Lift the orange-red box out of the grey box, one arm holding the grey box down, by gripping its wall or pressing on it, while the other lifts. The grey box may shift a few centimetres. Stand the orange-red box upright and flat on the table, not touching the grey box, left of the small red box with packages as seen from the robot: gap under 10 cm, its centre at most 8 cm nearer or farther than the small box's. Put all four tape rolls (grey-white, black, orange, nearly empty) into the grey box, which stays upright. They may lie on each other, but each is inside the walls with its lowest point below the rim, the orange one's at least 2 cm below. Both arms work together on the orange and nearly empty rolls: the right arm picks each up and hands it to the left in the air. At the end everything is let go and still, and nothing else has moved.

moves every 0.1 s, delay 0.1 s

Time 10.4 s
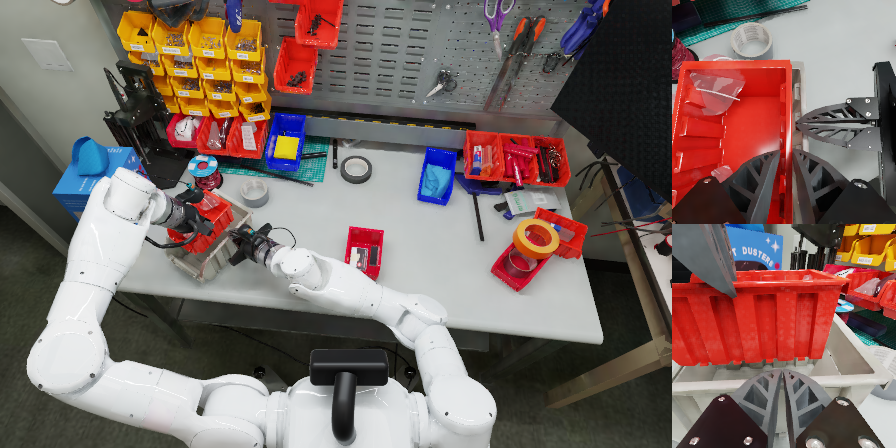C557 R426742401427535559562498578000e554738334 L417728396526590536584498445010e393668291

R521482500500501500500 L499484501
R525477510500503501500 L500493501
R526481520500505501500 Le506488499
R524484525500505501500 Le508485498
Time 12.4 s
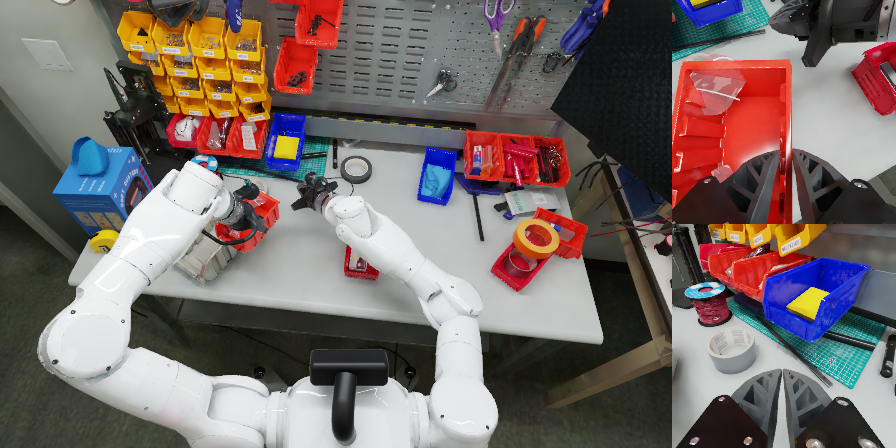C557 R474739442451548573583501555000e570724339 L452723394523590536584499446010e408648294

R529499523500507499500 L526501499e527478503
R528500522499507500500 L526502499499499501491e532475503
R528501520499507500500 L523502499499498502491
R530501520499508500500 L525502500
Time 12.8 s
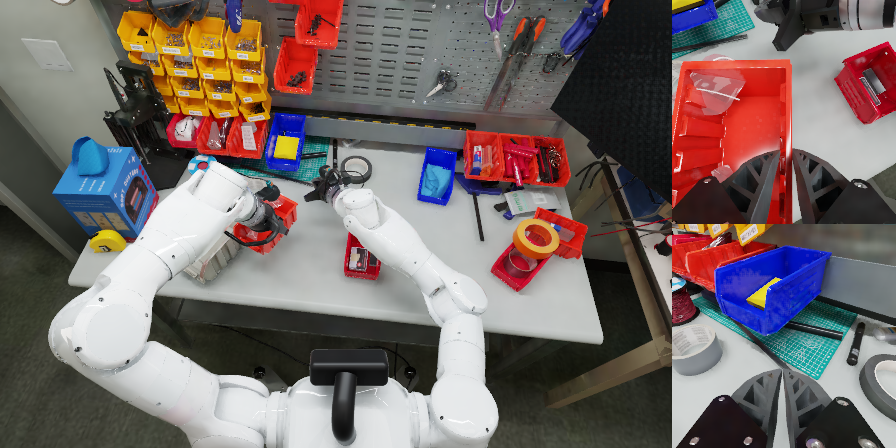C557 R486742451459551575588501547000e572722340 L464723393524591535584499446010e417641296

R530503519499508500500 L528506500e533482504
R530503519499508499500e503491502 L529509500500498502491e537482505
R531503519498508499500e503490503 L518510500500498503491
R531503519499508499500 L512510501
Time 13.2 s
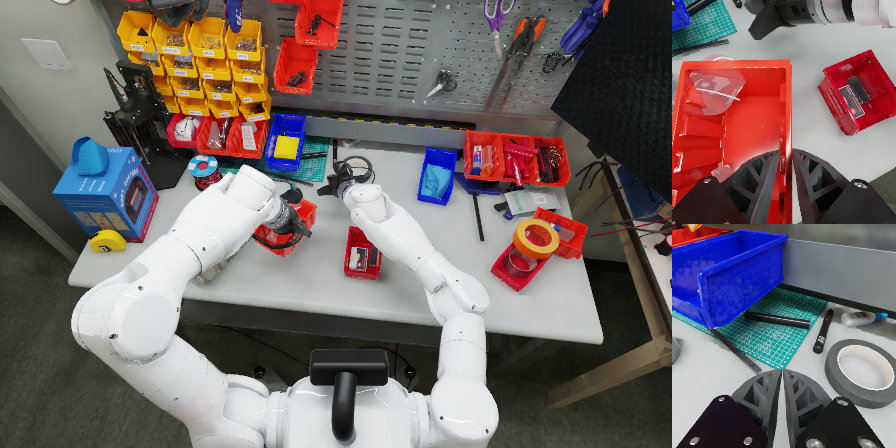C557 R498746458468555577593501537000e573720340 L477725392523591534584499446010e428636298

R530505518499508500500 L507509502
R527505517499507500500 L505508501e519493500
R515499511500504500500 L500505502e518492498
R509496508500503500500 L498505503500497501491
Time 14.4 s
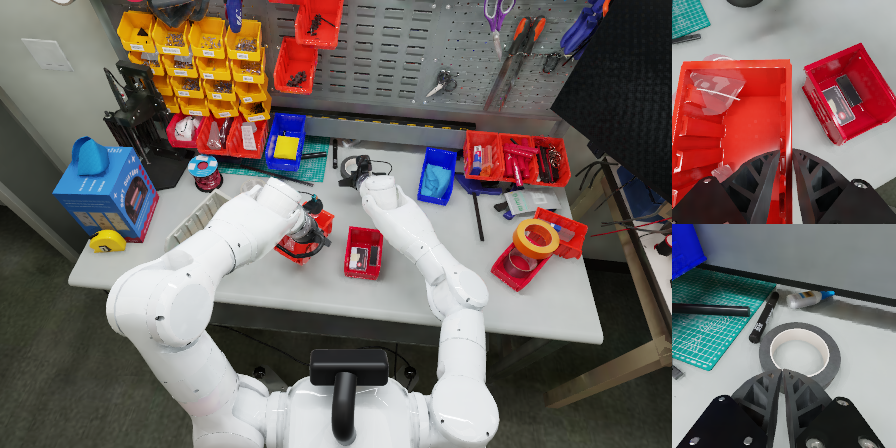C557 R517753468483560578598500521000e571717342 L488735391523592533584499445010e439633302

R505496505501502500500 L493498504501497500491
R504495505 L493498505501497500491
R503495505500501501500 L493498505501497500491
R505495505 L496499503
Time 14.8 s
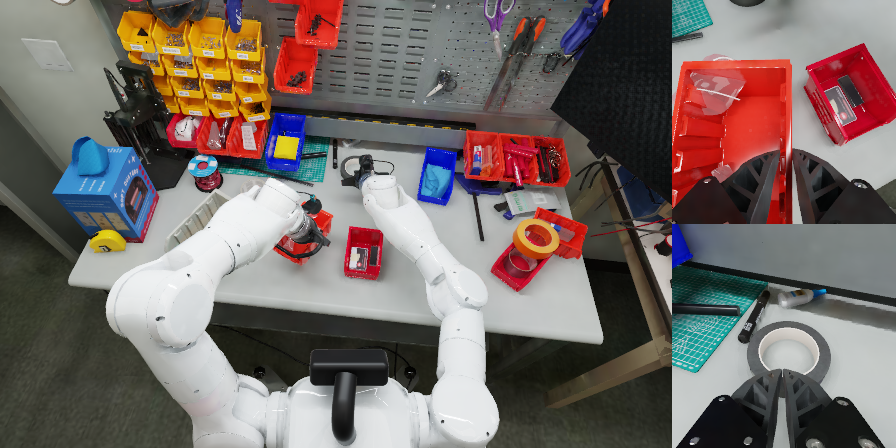C557 R520754469485561578598500519000e571716342 L487735392522592533585499447010e439633302

R501495504501501500500 L498499502
R500494503
R497493502
R498493502
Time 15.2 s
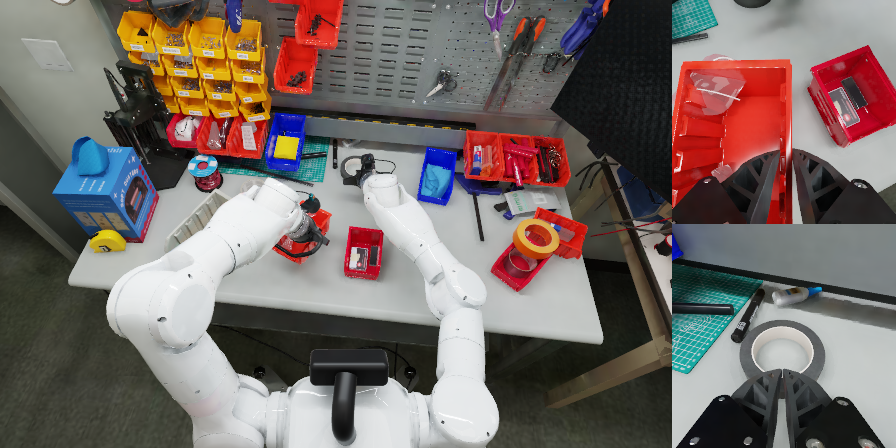C557 R521755470487561578598499517000e570716342 L486734392522591534585499448010e440633301

R498493502
R498493502
R498494501
R498496501
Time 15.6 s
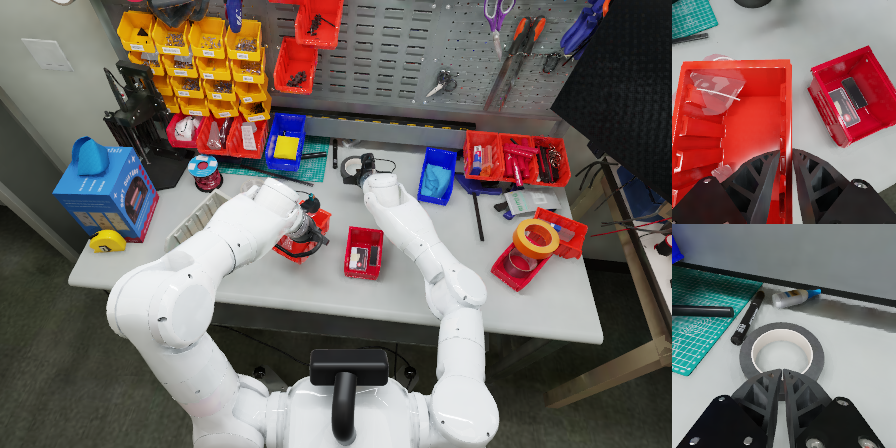C557 R521754470487561578598499517000e570716342 L486734392522591534585499448010e440633301

R499498501
hold
hold
hold
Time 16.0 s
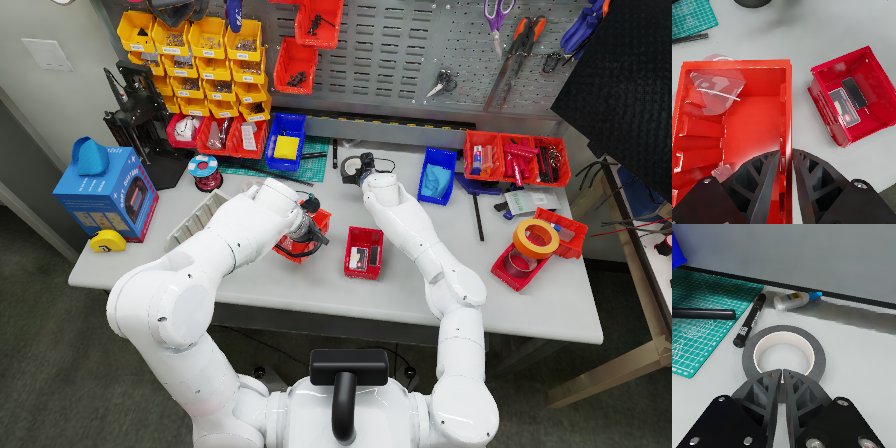C557 R521753470486560579598499518000e570716342 L486734392522591534585499448010e440633302

L499511500501500502491
L499521500502500503491
L499530496
L499531496500501502491
L499521497
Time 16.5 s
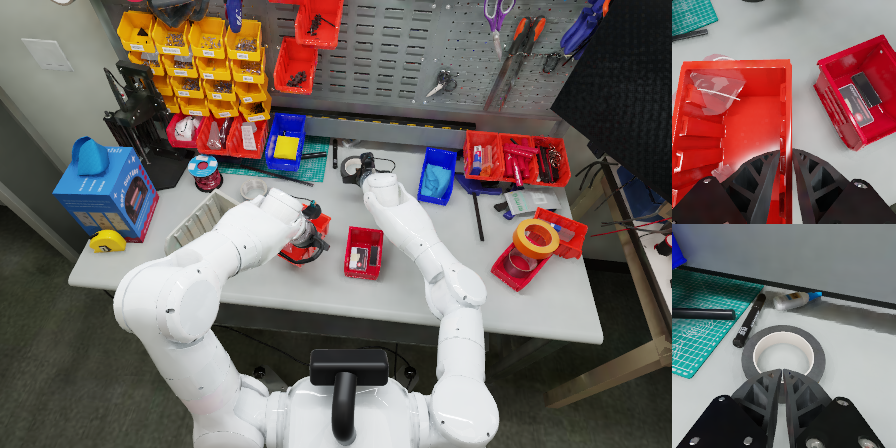C557 R521753470486560579598500518000e570716342 L486742393519591537585503448010e441634304

L500514497
L499512499
L499514498
L499514498
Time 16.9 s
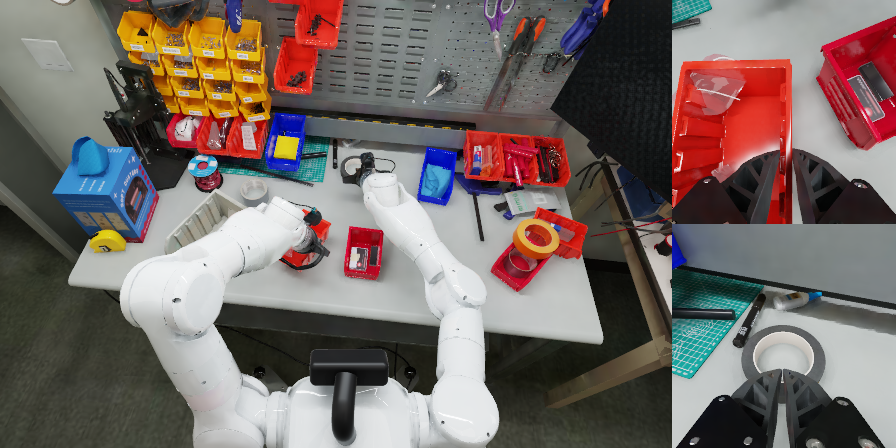C557 R521753470486560579598500518000e570716342 L486748393519591537585504448010e442635307

L499514499e495506508
L499513498e495506508
L502508498
L501506498
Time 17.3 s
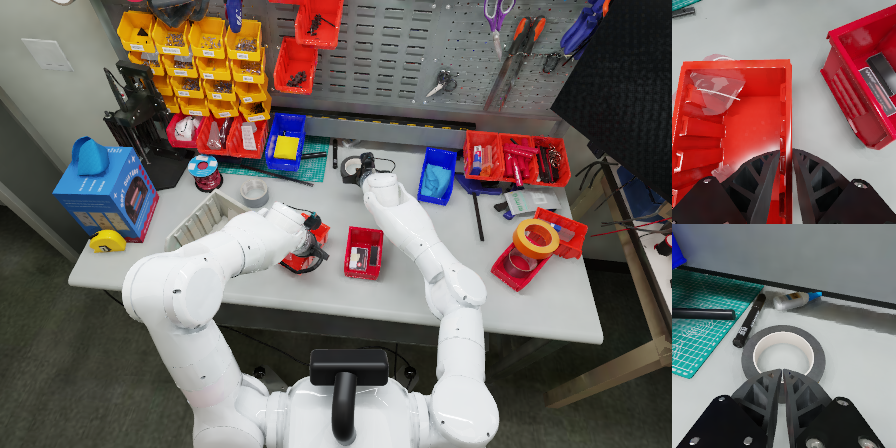C557 R521753470486560579598500518000e570716342 L485752393518591537585504448010e441637309

L501507499
L500508499
L500509499
L500509499
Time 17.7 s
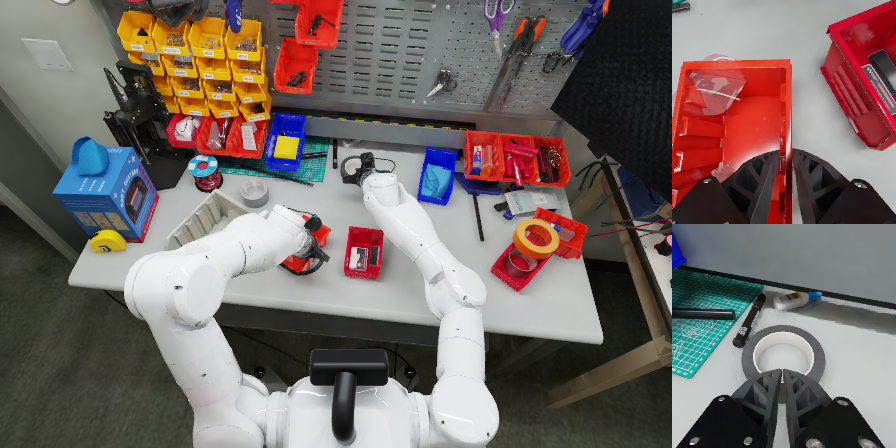C557 R521753470486560579598500518000e570716342 L486755393519591537585504448010e441637310

L500506498
L499503498
L499502498
L499502498
L499502498
L499502498
L499502499
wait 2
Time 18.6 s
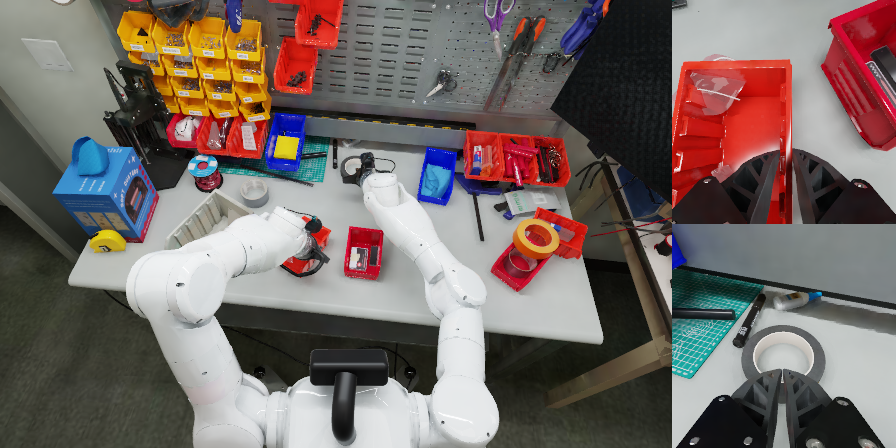C557 R521753470486560579598500518000e570716342 L486756393519591537585504447010e441638311

hold
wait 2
L500500499500500500515
L500500499500500500515
L501499500500500500511
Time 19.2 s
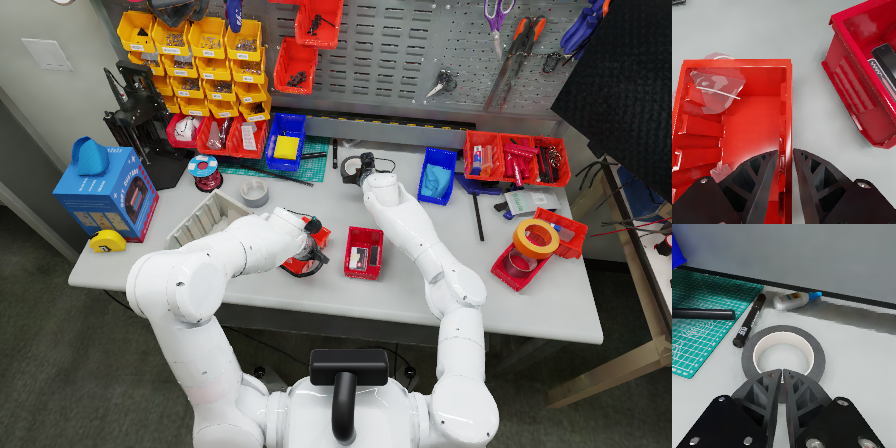C557 R521753470486560579598500518000e570716342 L486757392518591536585504447017e441638311

L501498502
L501498502
hold
hold
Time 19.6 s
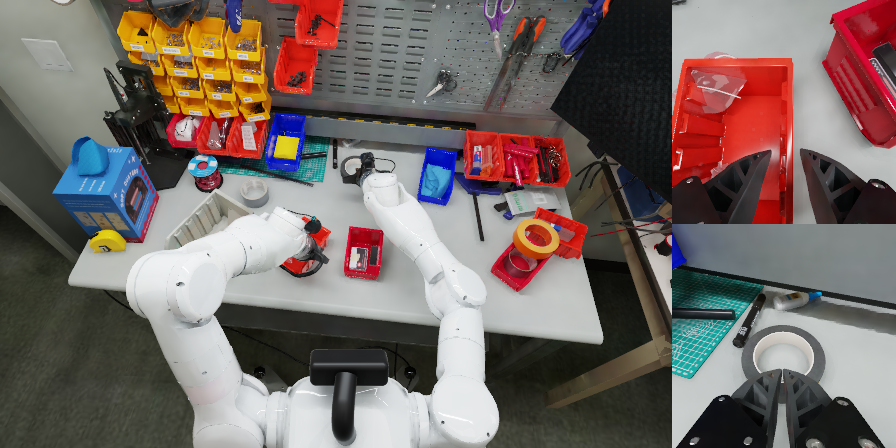C557 R521753470486560579598500518000e570715342 L485757392518591536585504447023e441638311

R499507507 L501488499
R498515515501500501500 L500477498
R499522515 L497467504501498500500
R501525513 L494464509502497499500
R501516507 L496475509502498499500e492497491
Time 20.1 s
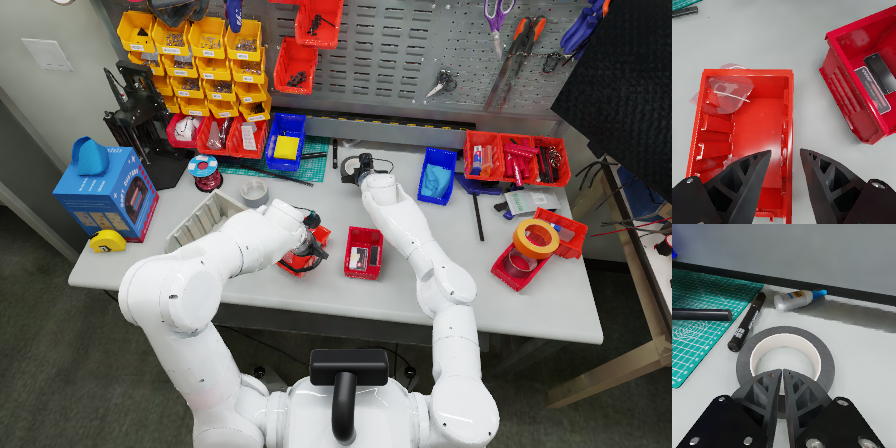C557 R520759476485559579598501518000e564715343 L485748392518592536586504449023e440636307

R502512503 L492490517502495499500
R501511504 L487498527502492499500
R499513503 L484501532502491500500
R500512502 L483502532502491500500
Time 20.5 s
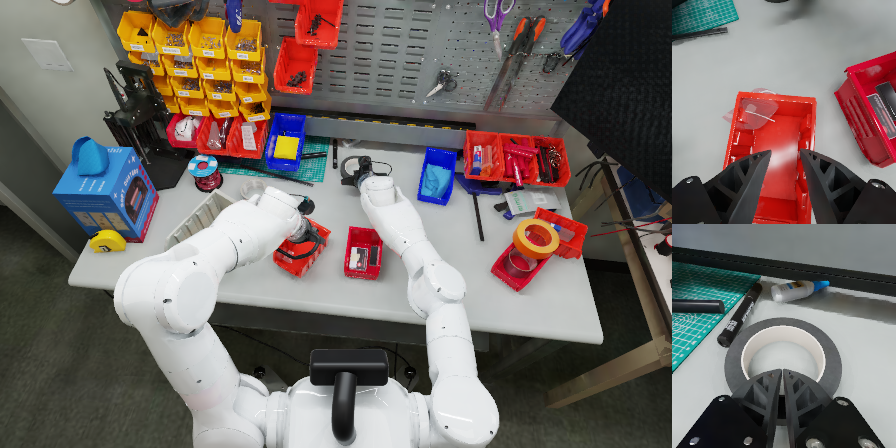C557 R520765478485559579598501518000e559715344 L481743400516590540590504456023e439636308

R502510496499500499500 L484502531502491499500
R502509490497500499500 L483502532503491499500
R502506483494500499500 L483502532503491500500e497513517
R502506478492500499500 L483502531502491500500e496514518
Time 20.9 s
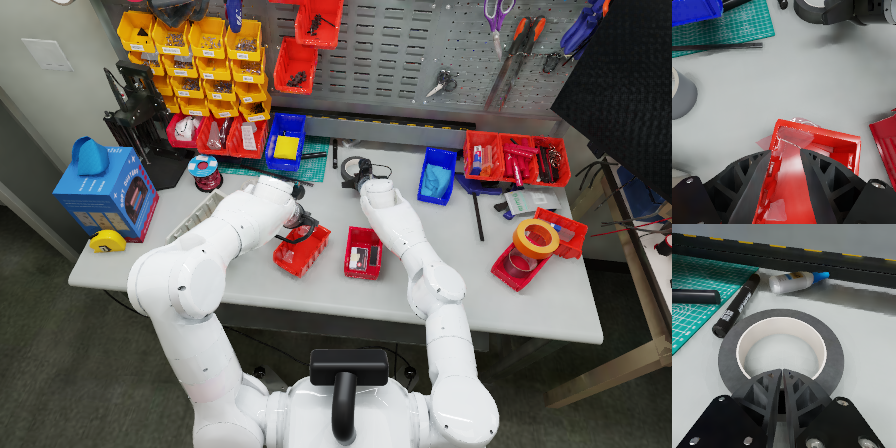C557 R521767476487561578599500517000e560716343 L475743414511588546595504468023e441640314

R502506476492499499500 L485502531502491498500
R502507476492499499500 L483502531502491499500
R501494483494500499500 L480503530502491500500
R500482489496500499500 L480503529502491500500
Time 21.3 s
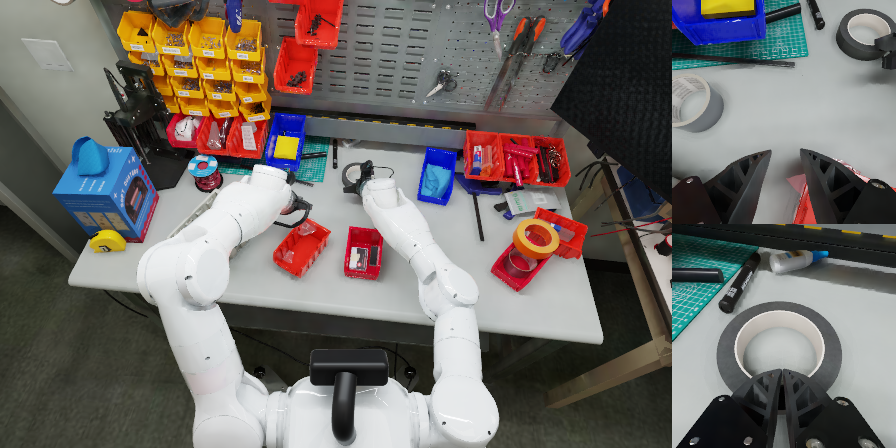C557 R522767468488569572599500517000e567717342 L468743426507587550598503481023e440645320

R503475499500501500500 L478504528502491499500e492519516
R507474506504502501500 L477504527502491499500e489521516
R509485506504503501500 L477505526502491499500
R508492506504503501500 L478505525502491499500
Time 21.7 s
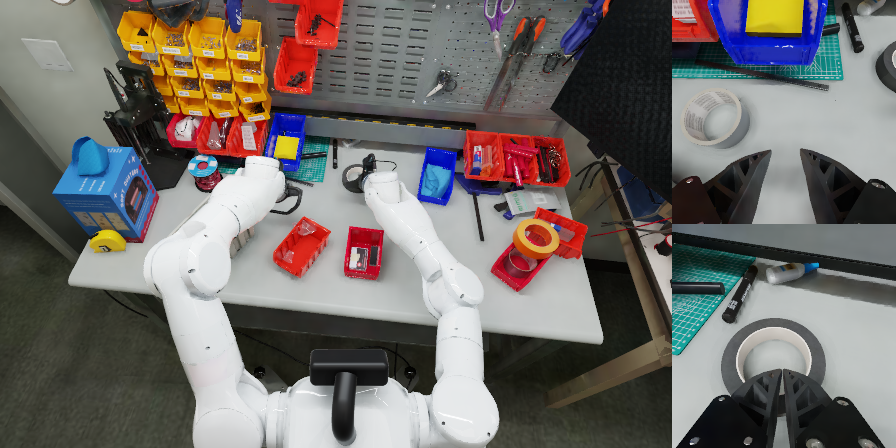C557 R524759467489568572599500514000e569715342 L459744438501585553600503494023e438652326

R504498502 L486504514501495500500
R506499503502501500500 L488504509501496500500e490513506
R508498505504502500500 L487502511501495500500e488515507
R510498506504503500500 L489503511501496499500
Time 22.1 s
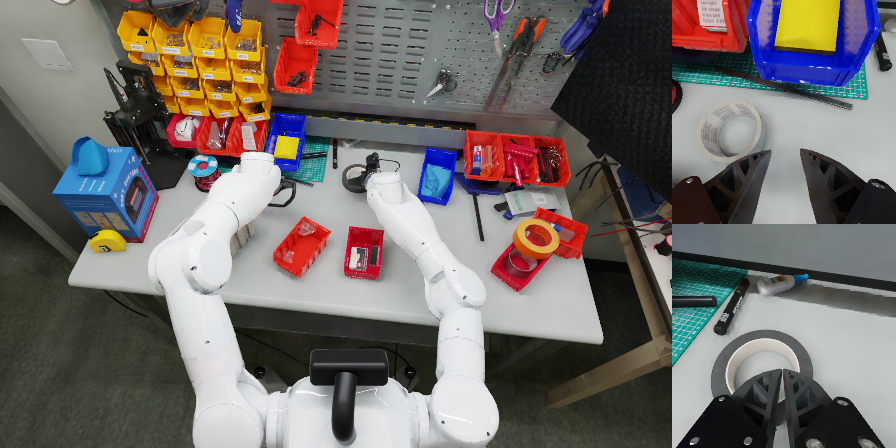C557 R527757469491565576599500512000e570716342 L453745444496584555600503503023e437656330

R509499505503503500500e505498500 L492502509501497499500
R509497506504503500500e505497500 L491502508500497499500
R511498507504503499500 L490502508500497500500
R506500503 L495502505e493509503
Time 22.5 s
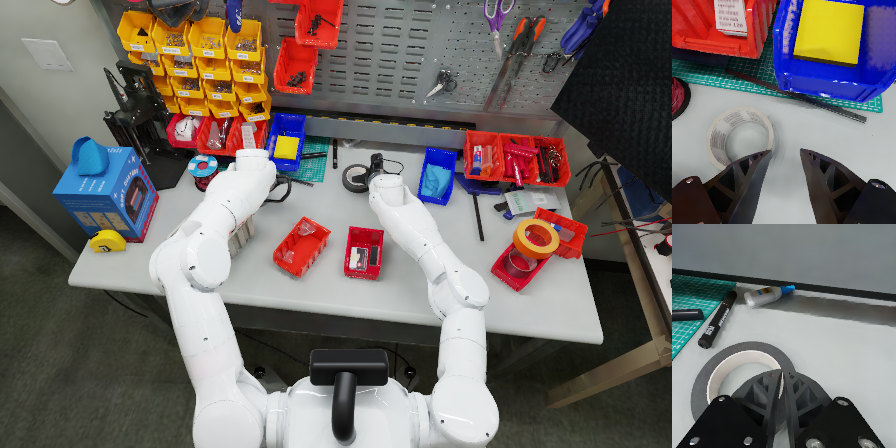C557 R531756472494560580600500507000e572716342 L449745448495583555600501507023e435660332

R502502500 L496502504500498500500e491510503
R501502499 L496501505
L494501505501498500500
L494501505
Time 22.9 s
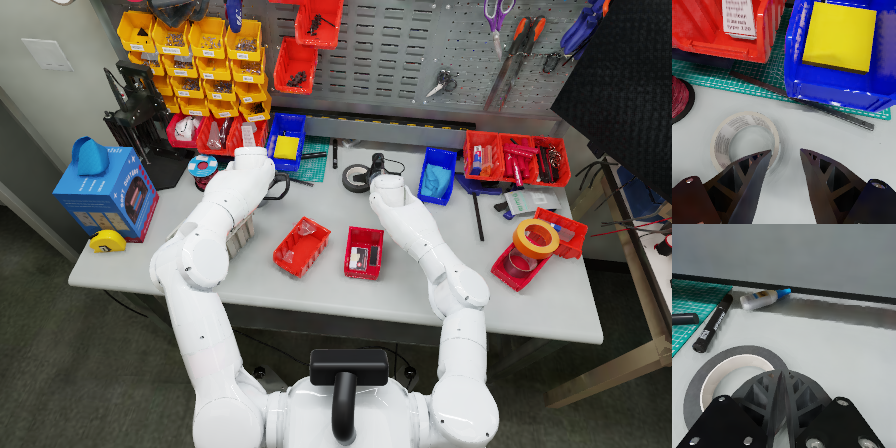C557 R532755473495559580600500506000e572716342 L447746450493583556600501510023e434664333

L494502505500498500500
L494502505500498500500
L497501503e494507502
Le494505500
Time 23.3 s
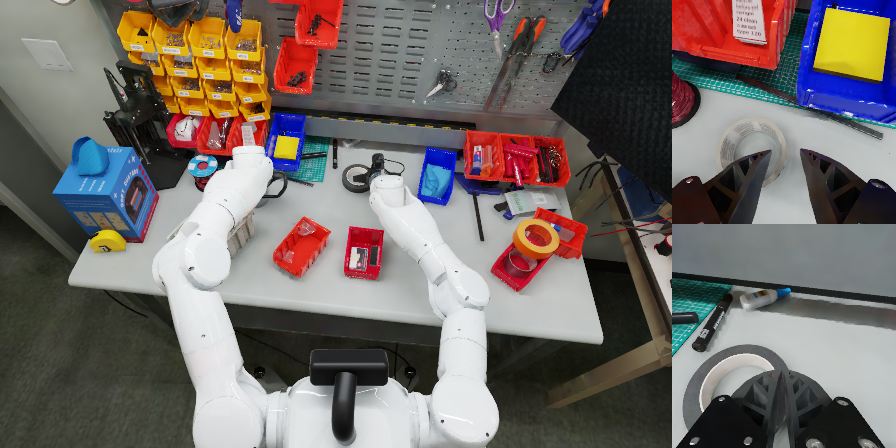C557 R532756473495559580600500506000e572716342 L445746452492582556599501512023e434665334

hold
hold
hold
R500508503500501500538 L498510503500499499500
R499516506499501500538 L497520506
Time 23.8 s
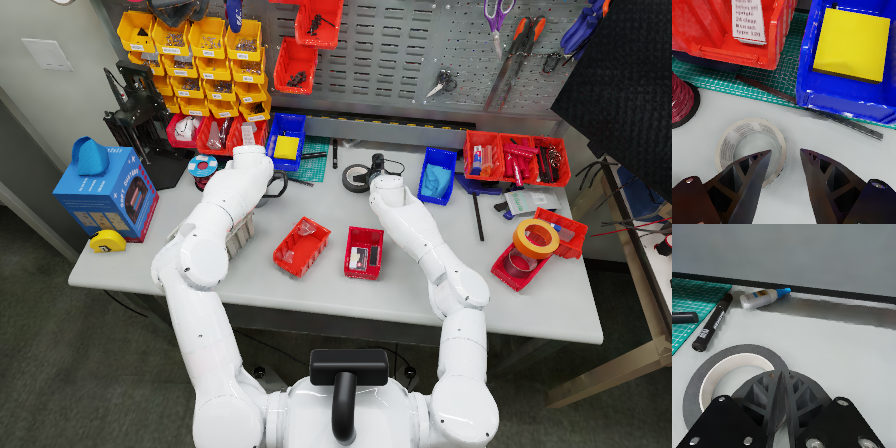C557 R532756473495559581600500506006e572716342 L445747453492582556599501513023e433667335

R498517506499500500526 L498524505
R500512506500500500507 L499521505
R501510506 L499516504500499500500
R499510506 L500513504e498512504
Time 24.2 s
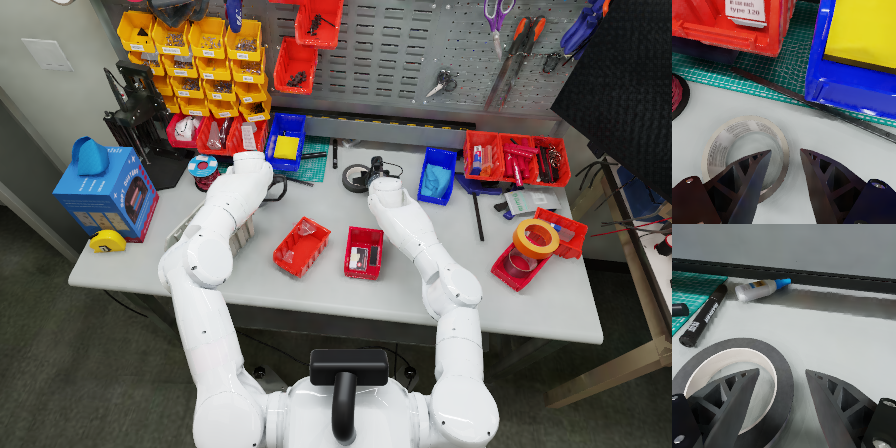C557 R532762475495560580600500506037e568716342 L444754455492583556599500514023e434672337

R500510506 L500512503e498511503
R500509506 L501512503
R500505504 L499507502
R500504503 L501506502
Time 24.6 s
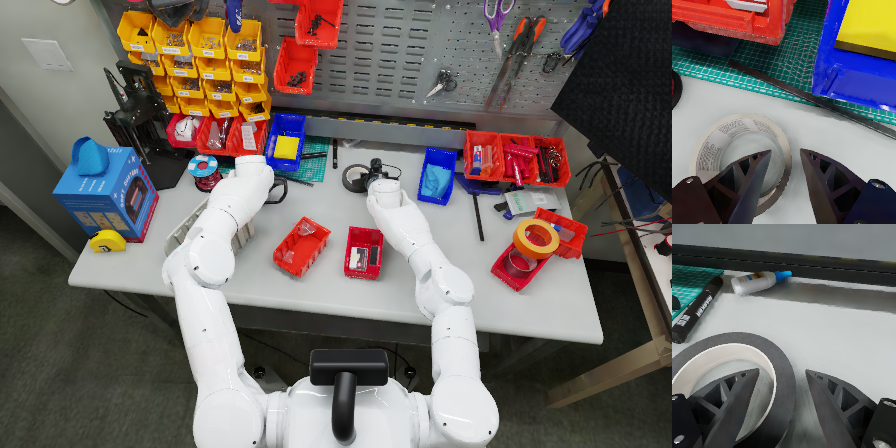C557 R531766477495560580600500506037e564716343 L443759456492583556599500515023e434676339

R500504504 L501506503
R499506504 L501507502
R499502503 L501507502
L500507503
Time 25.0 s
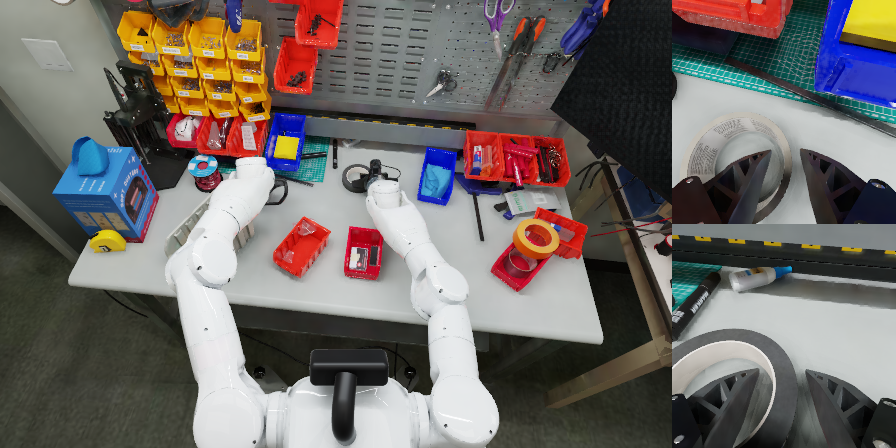C557 R531769478495560580600500506037e561716343 L443761457492583556599500515023e435677339

R499498501 L500508503
R499498501 L500505501
L501502500
hold
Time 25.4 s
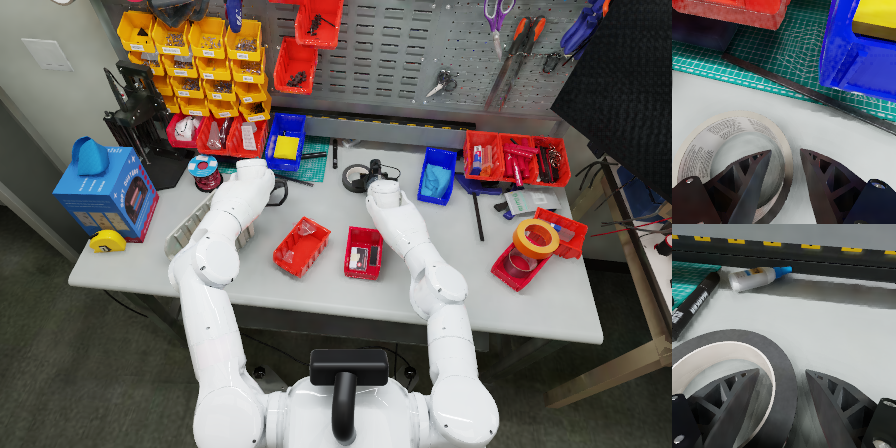C557 R531769478495560580600500506037e560716343 L443763457492583556599500515023e435679340

hold
hold
R500500500500501500463 L501500501501501500476
R500500500500501500463 L501500501501501500476
R499500500500500500478 L499500499500500500490
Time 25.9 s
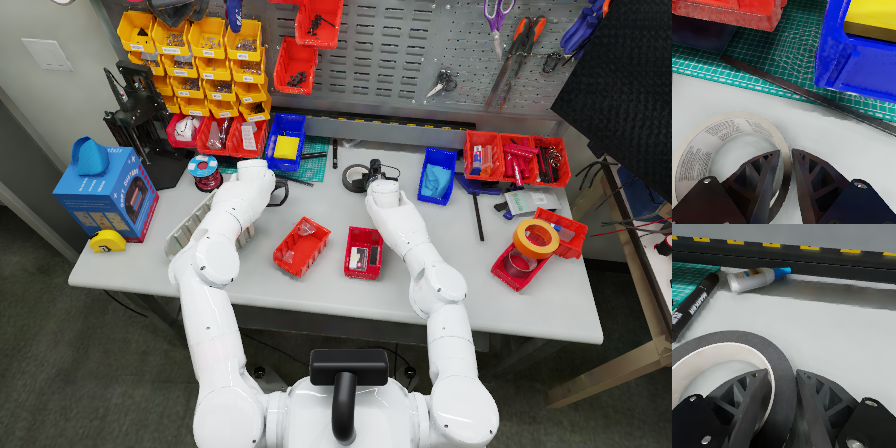C557 R531768479496560580600500505020e560716343 L444763458492582557599500514009e435679340

R500500500500500500483 L499500499500499500493
R501500500500500500483 L499500500500500500493
R501500500500500500483 L500500500500500500493
R500489499 L499489500
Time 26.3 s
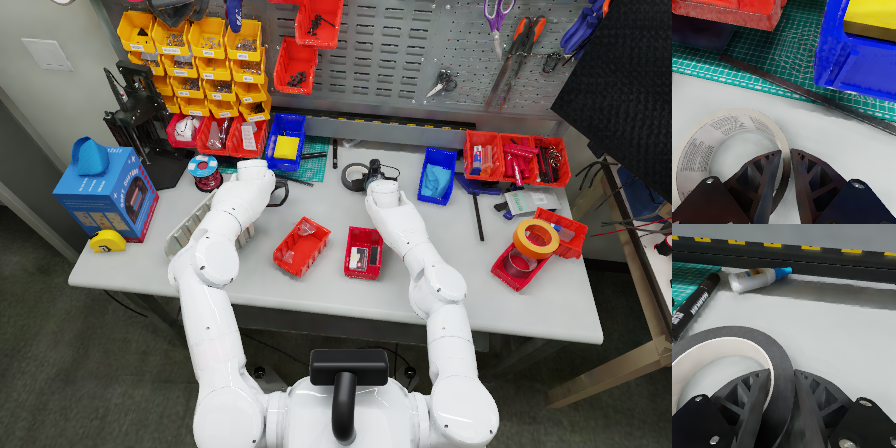C557 R531768479496560580600500505018e561716343 L444763457492582556599500514008e435678340

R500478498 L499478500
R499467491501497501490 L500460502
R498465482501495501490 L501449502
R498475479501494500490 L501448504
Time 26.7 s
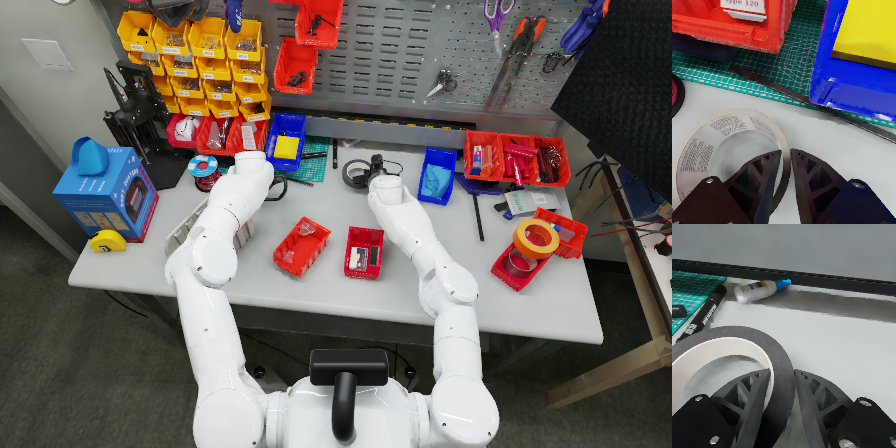C557 R532760475495560580600500507018e568715343 L443754457492583555599500514008e435675339

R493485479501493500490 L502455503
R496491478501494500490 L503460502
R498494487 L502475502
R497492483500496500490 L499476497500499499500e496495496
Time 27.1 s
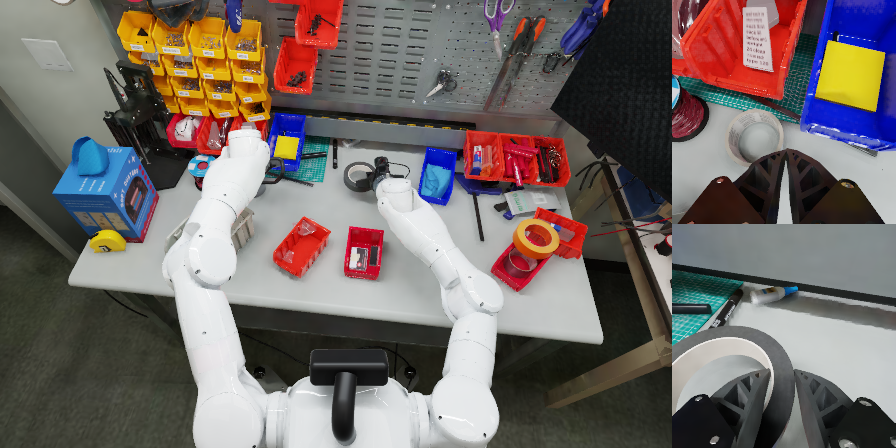C557 R532754468489559580599499514018e580717339 L443737457492582556599500514000e436669337

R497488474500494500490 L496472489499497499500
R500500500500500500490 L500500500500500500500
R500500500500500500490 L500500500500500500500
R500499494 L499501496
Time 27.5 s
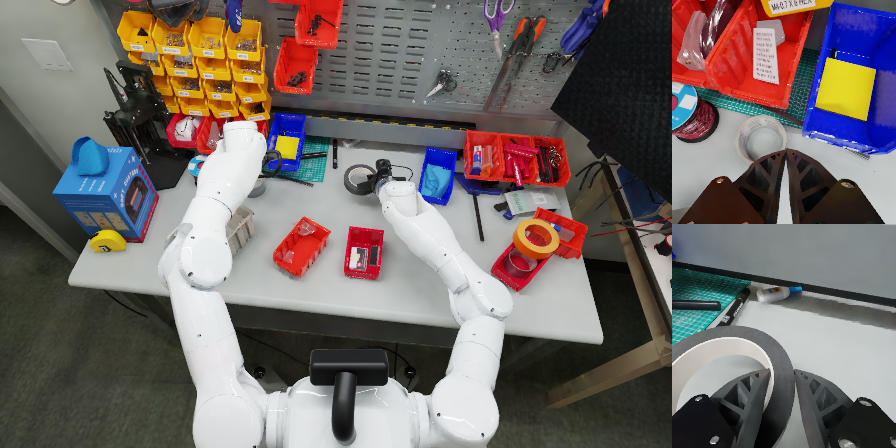C557 R531752463486559579598499518018e585717337 L442732456491583555599500516000e435667336

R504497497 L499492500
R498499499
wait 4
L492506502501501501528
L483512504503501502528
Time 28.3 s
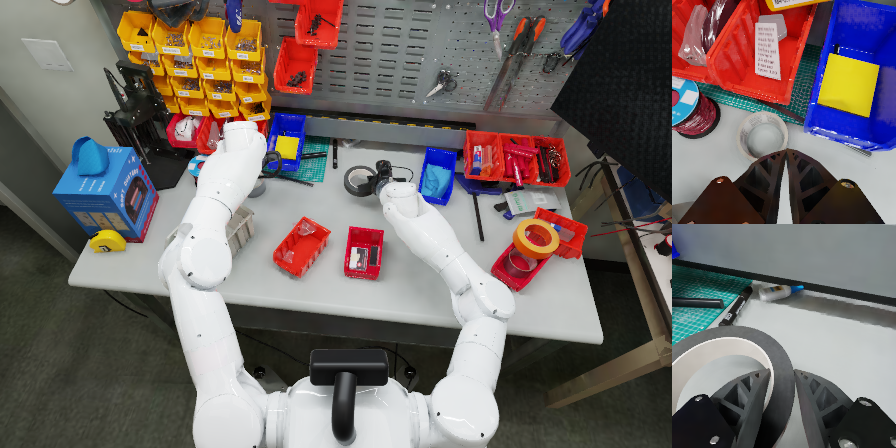C557 R532752462486559579598499518018e586717336 L441732455491583555599500516005e434668335

L475519504504501502518
L474522504503502502500
L483515501
L488511501501501501500
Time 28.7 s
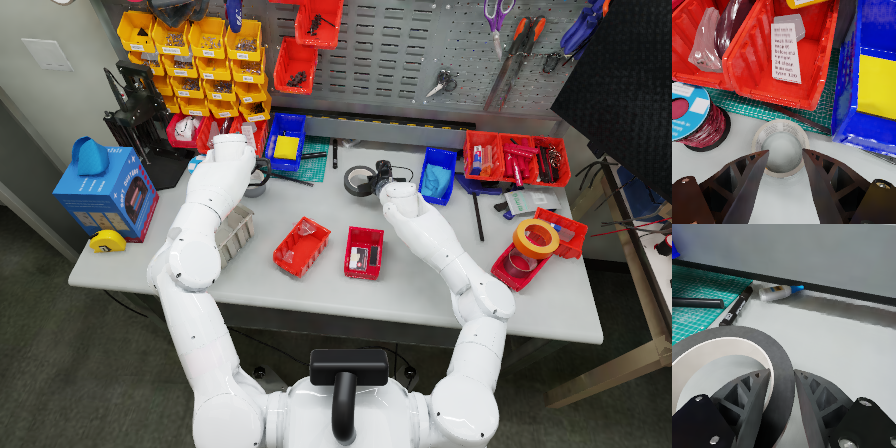C557 R532752462486559579598499518018e586717336 L432738457490580560599502515027e429669334

L489509503502501501500
L487511501501500502500
L490509501501501501500
L491508502502501501500
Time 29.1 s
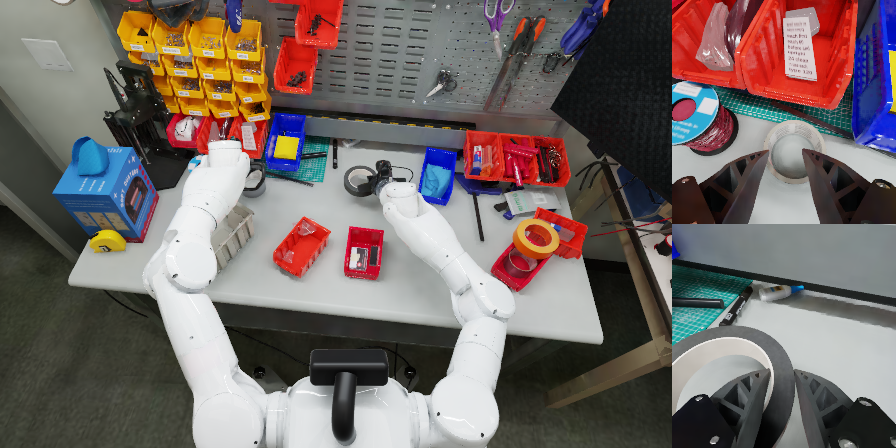C557 R532752462486559579598499518018e586717336 L428741458489578562599503514027e427671334

L489508502
L492509501501501501500
L492507501
L492506500
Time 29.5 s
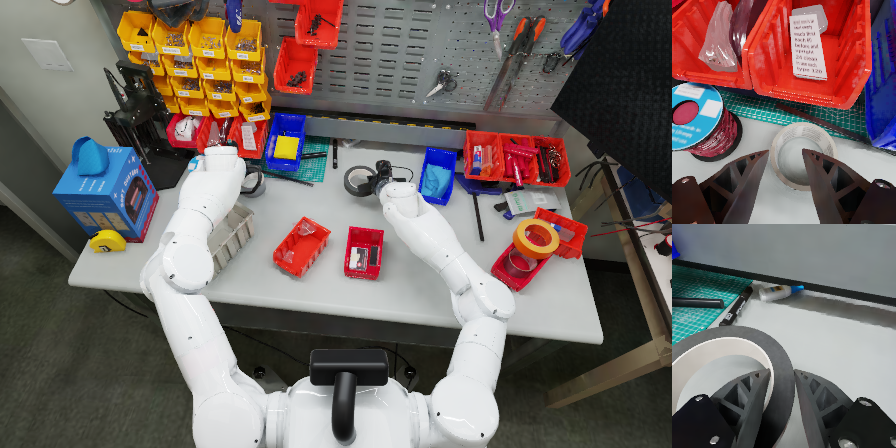C557 R532752462486559579598499518018e586717336 L425744459489576564599504513027e425672334

L494505501501501501500
L493505502
L493506501
L495504501
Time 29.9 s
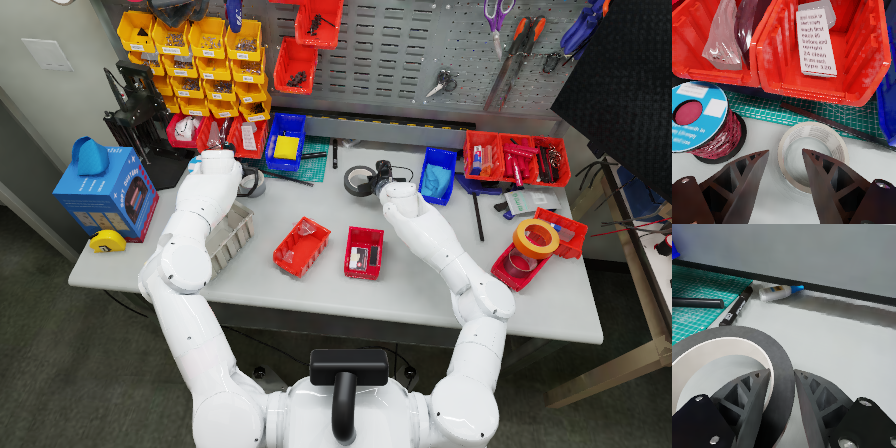C557 R532752462486559579598499518018e586717336 L422746460489576564599504512027e424673333

L497501500
hold
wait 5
L500510504500499502500
L499520507499498503500
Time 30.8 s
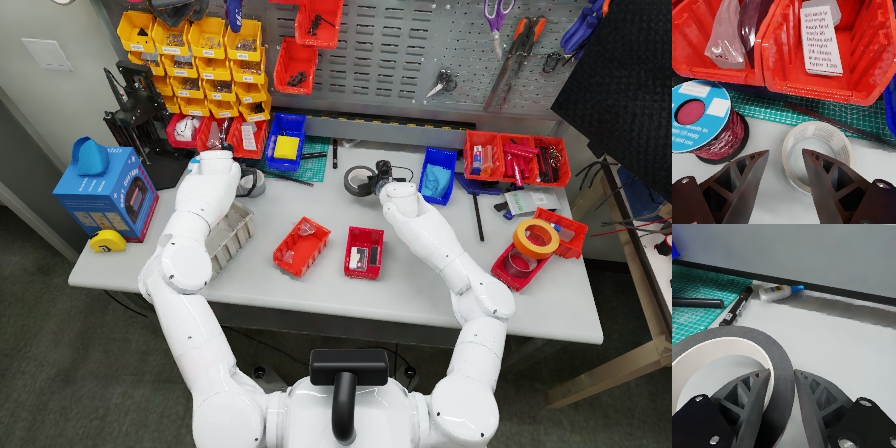C557 R532752462486559579598499518018e586717336 L421746460488575565599505512027e425674334

L501525506498498502500
L500523506
L500517505499499501500
L501514504
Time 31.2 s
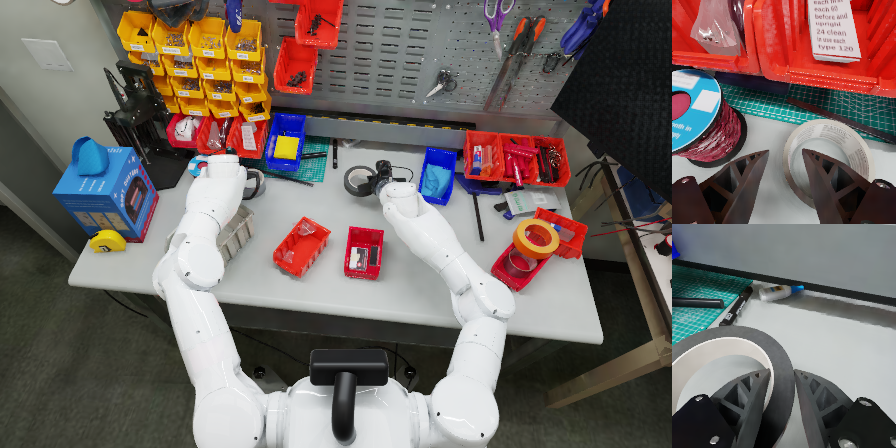C557 R532752462486559579598499518018e586717336 L420754463485576563599508515027e428680338

L501512504
L500512504
L500511504
L501510503
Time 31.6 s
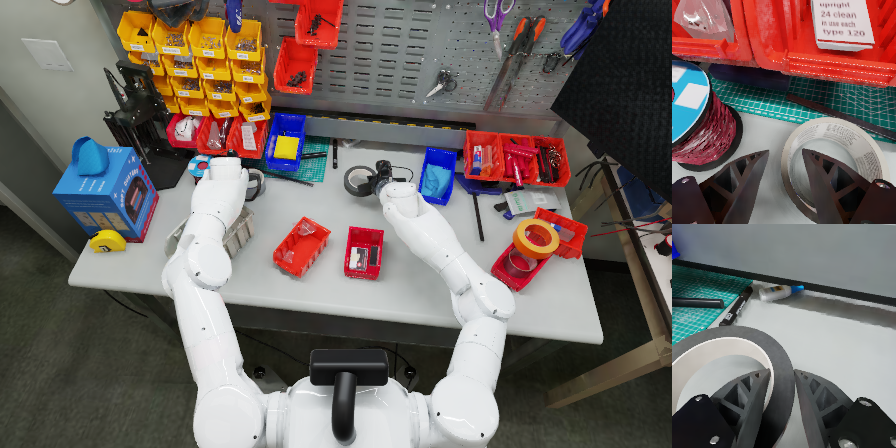C557 R532752462486559579598499518018e586717336 L420759465485576563599508515027e431684340

L501509502
L501508502
L500508502
L500508502
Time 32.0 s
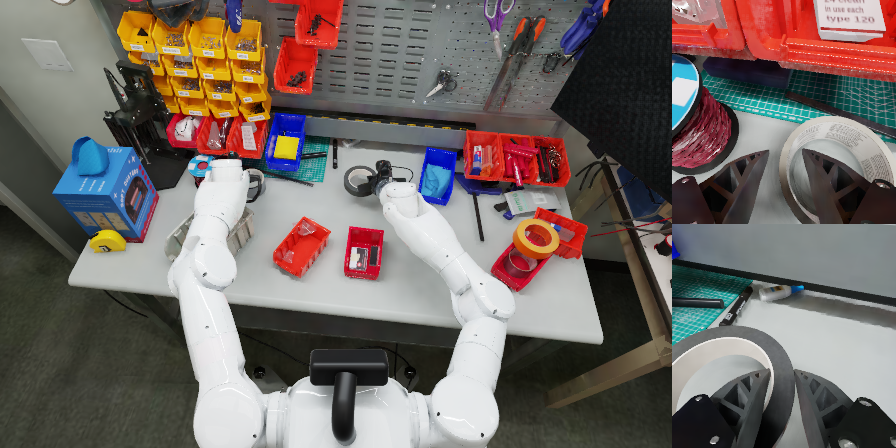C557 R532752462486559579598499518018e586717336 L420762466485576563599508515027e432687341

L501506501
L501503500
hold
hold
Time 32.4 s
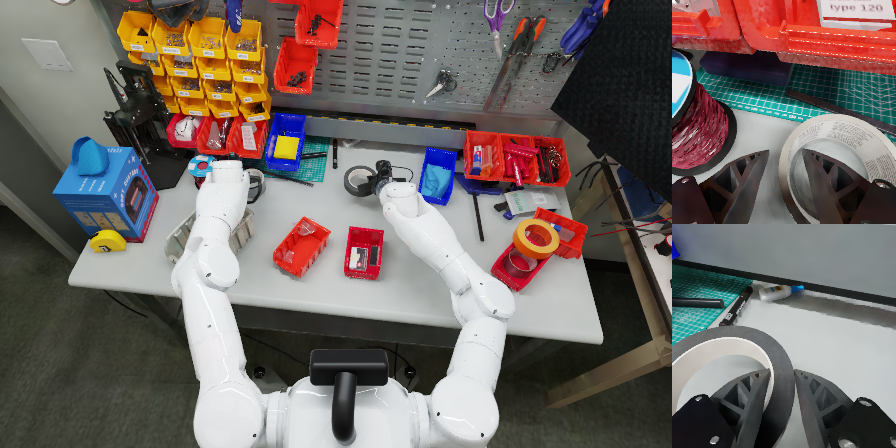C557 R532752462486559579598499518018e586717336 L420763466484576563599508515027e433688341

hold
L501501500499500500473
L501501500499500500473
L501500501500500500487
L501502499500500500492
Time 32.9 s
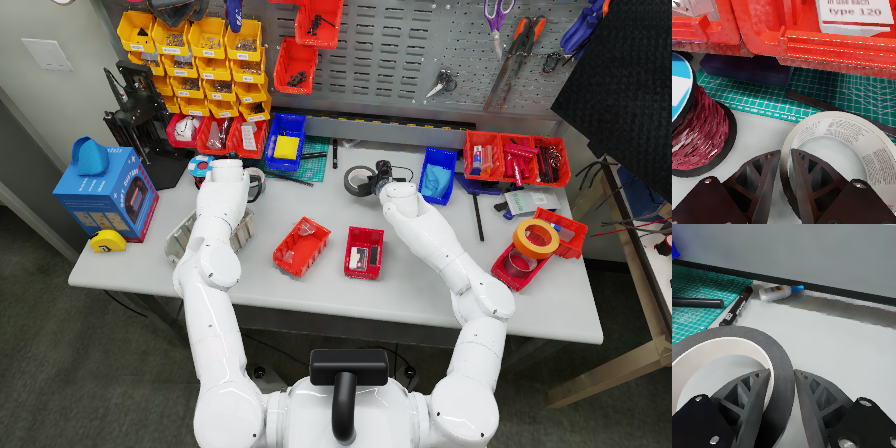C557 R532752462486559579598499518018e586717336 L420763466484576563599508515009e434689341

L501502499500500500492
L500502498499500500492
L507497493496504499492
L514493487492509499492
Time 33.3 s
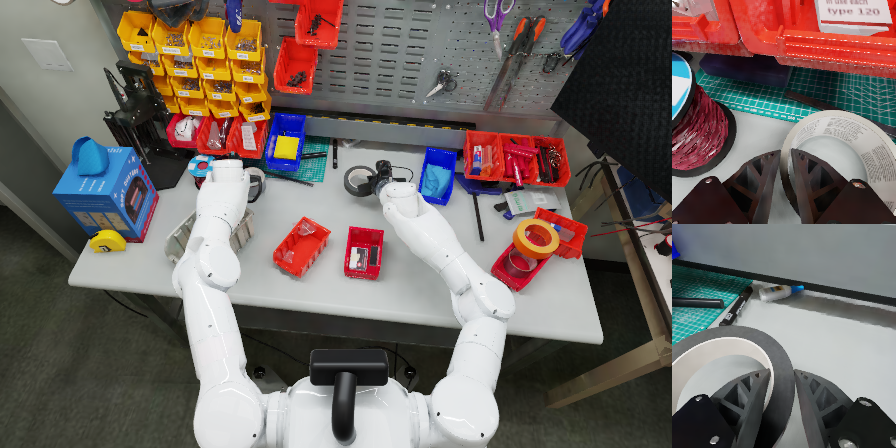C557 R532752462486559579598499518018e586717336 L421763466485577562599508513009e433688341

L510483483494513499492
L502475482498514500492
L494461482501510500492
L494450486503508500493
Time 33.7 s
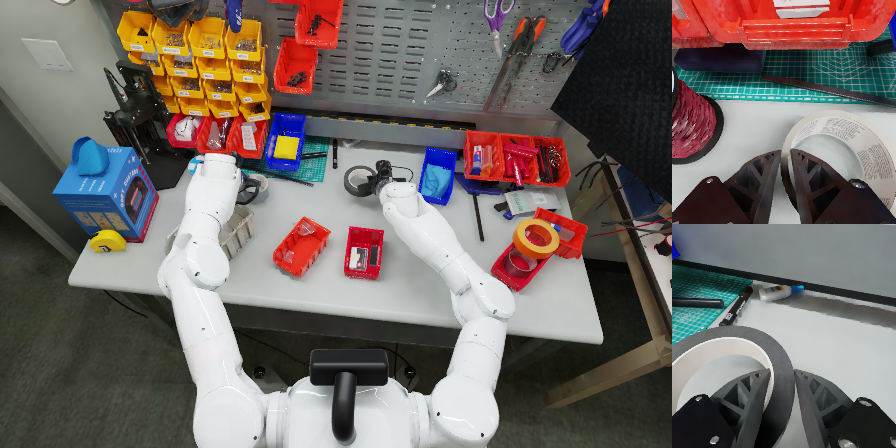C557 R532752462486559579598499518018e586717336 L424758458497582557600508495008e429680338

L497442491504505499493
L497439494504501499493
L496446491504498499493
L494455487503496499493
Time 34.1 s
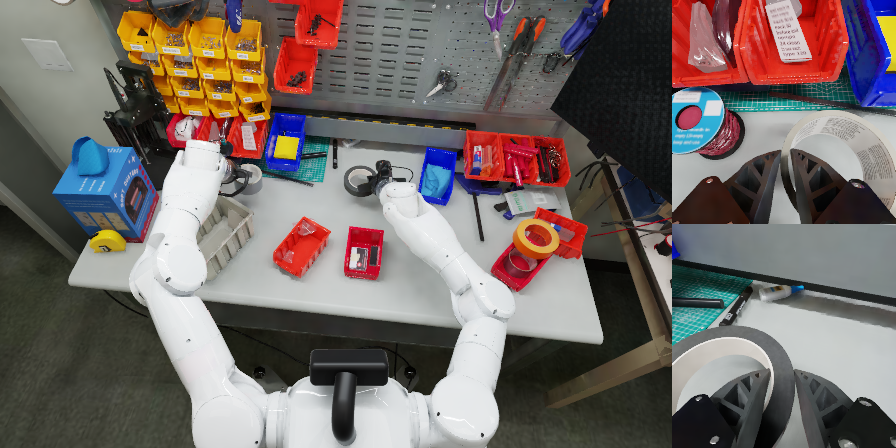C557 R532752462486559579598499518018e586717336 L423738453500581559599507490008e423667330

L491473479501494498493
L489484475500492498493
L486493471499492497493
L487493471499492497493
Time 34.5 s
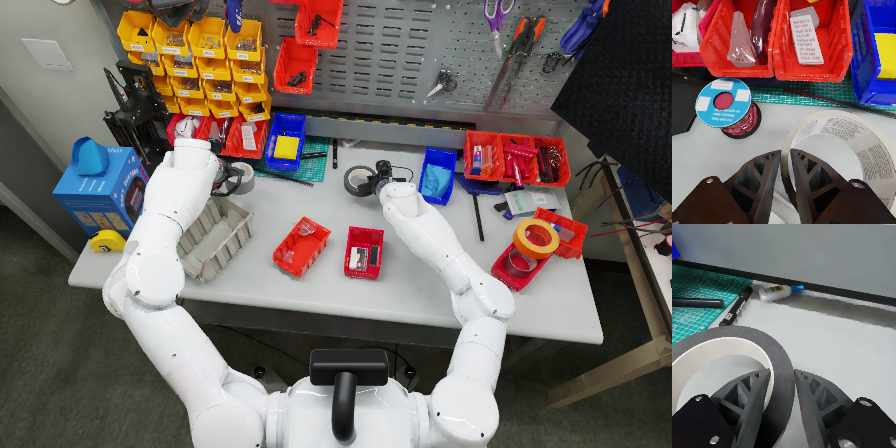C557 R532752462486559579598499518018e586717336 L418730443496581558600505500008e417660321

L486494471499491497493
L487494471499491497493
L486495472499491497493
L486495472499491497493
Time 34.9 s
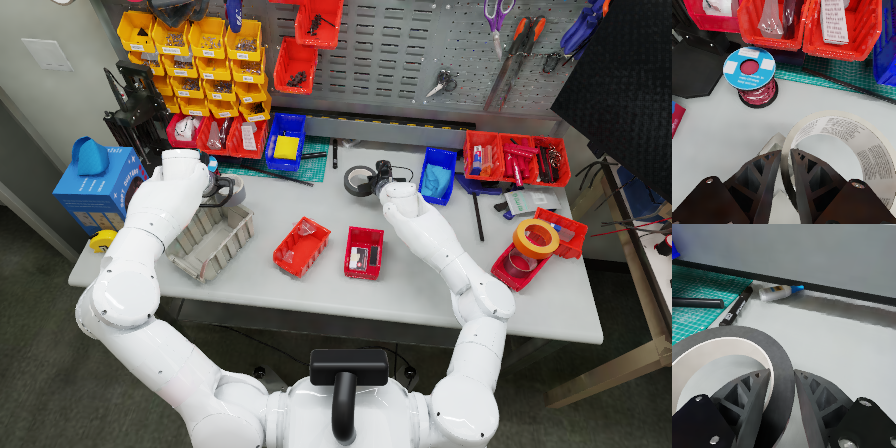C557 R532752462486559579598499518018e586717336 L412730430491584554599502513008e410657311

L492495484500495499493
L495494489501497499493
L494495487500495498493
L492496487500495498493
